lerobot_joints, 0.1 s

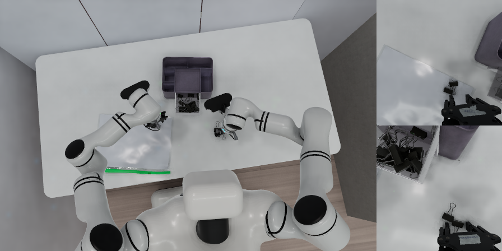R joints 52 99 -146 -79 58 71 51, 280 -137 16, 0 0 -100, 25 -97 0, 41. L joints -58 -101 -54 -70 -57 83 109, 344 121 71, 1 -1 -100, 32 -95 1, 32. Camera 119 28 1183, 17 -2 -98, -13 -99 0
{"right_j1.pos": 51.9, "right_j2.pos": 98.7, "right_j3.pos": -146.4, "right_j4.pos": -79.4, "right_j5.pos": 58.1, "right_j6.pos": 70.7, "right_j7.pos": 51.1, "right_grip.pos": 66, "left_j1.pos": -57.7, "left_j2.pos": -101.5, "left_j3.pos": -53.7, "left_j4.pos": -70.3, "left_j5.pos": -56.9, "left_j6.pos": 83.5, "left_j7.pos": 108.7, "left_grip.pos": 51}

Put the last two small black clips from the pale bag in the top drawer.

{"right_j1.pos": 51.9, "right_j2.pos": 98.7, "right_j3.pos": -146.5, "right_j4.pos": -79.3, "right_j5.pos": 58.1, "right_j6.pos": 70.7, "right_j7.pos": 51.1, "right_grip.pos": 66, "left_j1.pos": -57.7, "left_j2.pos": -103.8, "left_j3.pos": -53.0, "left_j4.pos": -65.1, "left_j5.pos": -56.3, "left_j6.pos": 81.2, "left_j7.pos": 109.6, "left_grip.pos": 50}
